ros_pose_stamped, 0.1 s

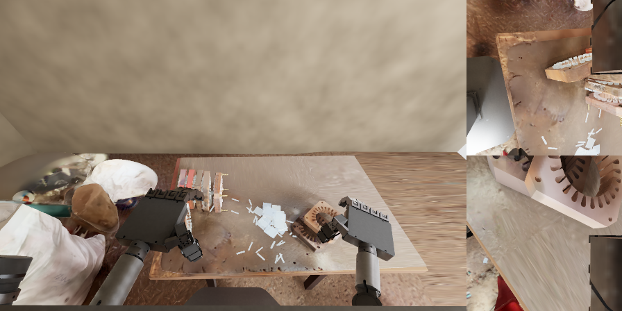R 362 -374 56, 5 18 -98, -29 94 16, 147, tips -102 -4 163, -201 -162 130, -180 -187 131, -52 -80 41, -34 -101 43. L 292 129 185, -8 -18 -98, 86 48 -16, 146, tips -105 15 159, -190 174 128, -166 196 130, -47 84 40, -29 104 40. Base. Camera 33 -1 758, 72 0 -70, 0 -100 1
right_pose: {position: {x: 0.3618, y: -0.3745, z: 0.0556}, orientation: {x: -0.144, y: 0.985, z: 0.086, w: 0.039}}
right_gripper: {position: 0.1466}
right_thumb: {thumb_x: -0.1018, thumb_y: -0.0040, thumb_z: 0.1625}
right_index: {index_x: -0.2008, index_y: -0.1616, index_z: 0.1303}
right_middle: {middle_x: -0.1797, middle_y: -0.1867, middle_z: 0.1311}
right_ring: {ring_x: -0.0516, ring_y: -0.0801, ring_z: 0.0414}
right_little: {little_x: -0.0343, little_y: -0.1009, little_z: 0.0425}
left_pose: {position: {x: 0.2918, y: 0.1288, z: 0.1845}, orientation: {x: 0.499, y: 0.861, z: -0.098, w: 0.012}}
left_gripper: {position: 0.1464}
left_thumb: {thumb_x: -0.1054, thumb_y: 0.0148, thumb_z: 0.1591}
left_index: {index_x: -0.1899, index_y: 0.1737, index_z: 0.1280}
left_middle: {middle_x: -0.1661, middle_y: 0.1961, middle_z: 0.1296}
left_ring: {ring_x: -0.0472, ring_y: 0.0840, ring_z: 0.0396}
left_little: {little_x: -0.0287, little_y: 0.1036, little_z: 0.0400}
base: {forward: 0.0000, left: 0.0000, turn_left: 0.000}

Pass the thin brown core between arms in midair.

right_pose: {position: {x: 0.3616, y: -0.3717, z: 0.0564}, orientation: {x: -0.144, y: 0.985, z: 0.088, w: 0.040}}
right_gripper: {position: 0.1244}
right_thumb: {thumb_x: -0.1028, thumb_y: -0.0116, thumb_z: 0.1612}
right_index: {index_x: -0.1880, index_y: -0.1513, index_z: 0.1393}
right_middle: {middle_x: -0.1667, middle_y: -0.1754, middle_z: 0.1403}
right_ring: {ring_x: -0.0519, ring_y: -0.0803, ring_z: 0.0407}
left_pose: {position: {x: 0.2919, y: 0.1290, z: 0.1846}, orientation: {x: 0.498, y: 0.861, z: -0.098, w: 0.012}}
left_gripper: {position: 0.1452}
left_thumb: {thumb_x: -0.1054, thumb_y: 0.0151, thumb_z: 0.1590}
left_index: {index_x: -0.1901, index_y: 0.1739, index_z: 0.1278}
left_middle: {middle_x: -0.1663, middle_y: 0.1963, middle_z: 0.1295}
left_ring: {ring_x: -0.0473, ring_y: 0.0841, ring_z: 0.0391}
